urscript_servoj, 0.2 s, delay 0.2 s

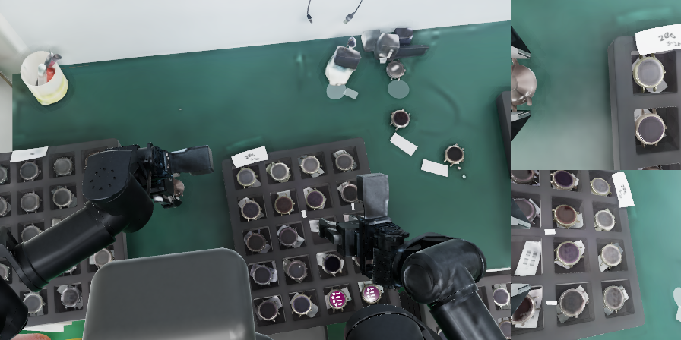R joints 38 -40 -10 -131 -75 55 -28, 258 -263 93, 44 23 -87, 4 -97 -24, 55. L joints -29 25 -64 -98 -30 58 -70, 377 59 48, -2 -22 -98, -100 0 2, 51. Camera 68 -80 1245, 27 -3 -96, -10 -99 0
servoj([0.6713, -0.7030, -0.1725, -2.2909, -1.3031, 0.9535, -0.4853]) # right
rq_move(123) # right
servoj([-0.5119, 0.4339, -1.1211, -1.7098, -0.5153, 1.0073, -1.2223]) # left
rq_move(133) # left

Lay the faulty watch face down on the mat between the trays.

servoj([0.7362, -0.7278, -0.1757, -2.3407, -1.2025, 0.9579, -0.5730]) # right
servoj([-0.5989, 0.3208, -1.2871, -1.5686, -0.6206, 1.1393, -1.2630]) # left
rq_move(184) # left
